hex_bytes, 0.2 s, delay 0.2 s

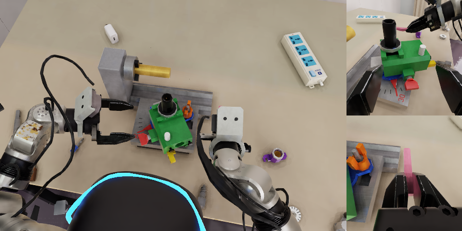R 112 600 287, 5 54 84, 100 -2 -5, 10. L -96 555 274, 96 26 10, 12 -5 -99, 70. Camera 710, 0 89 46, 100 0 0

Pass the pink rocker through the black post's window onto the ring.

8206467429737E170EFFF8008008008048007F1242
